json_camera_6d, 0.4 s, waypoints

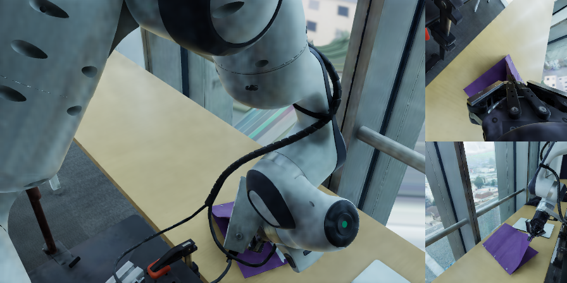R 76 177 908, -32 16 93, 25 -93 25, 2. Camera 797, 0 -81 -59
{"arm": {"position": [0.076, 0.177, 0.908], "rotation": [-0.912, -0.316, -0.262, 0.251, -0.935, 0.251], "gripper": 0.002}}

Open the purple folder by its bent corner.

{"arm": {"position": [0.074, 0.176, 0.901], "rotation": [-0.914, -0.320, -0.250, 0.252, -0.930, 0.268], "gripper": 0.000}}
